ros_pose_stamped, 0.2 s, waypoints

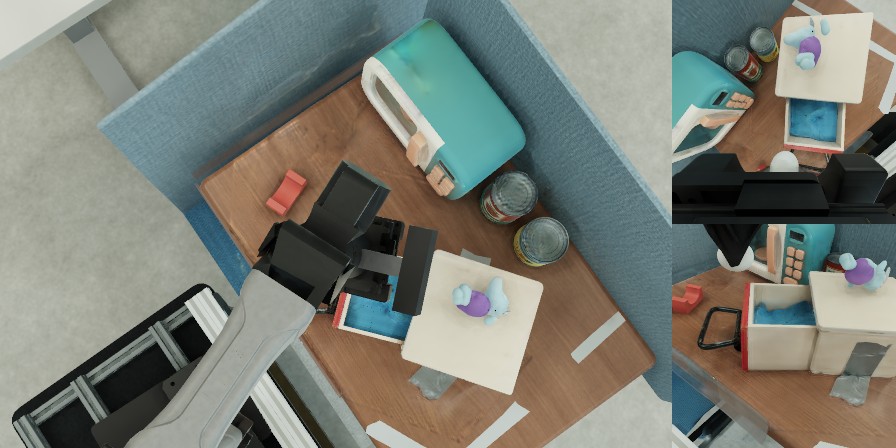R 269 107 143, 36 -13 -93, -71 -68 -18, 41. Camera 208 28 1029, 8 12 -99, 82 -57 0
pose: {position: {x: 0.2688, y: 0.1069, z: 0.1431}, orientation: {x: -0.896, y: 0.401, z: -0.192, w: 0.014}}
gripper: {position: 0.0407}

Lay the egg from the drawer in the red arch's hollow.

pose: {position: {x: 0.2633, y: 0.1278, z: 0.1292}, orientation: {x: -0.881, y: 0.441, z: -0.170, w: -0.034}}
gripper: {position: 0.0353}
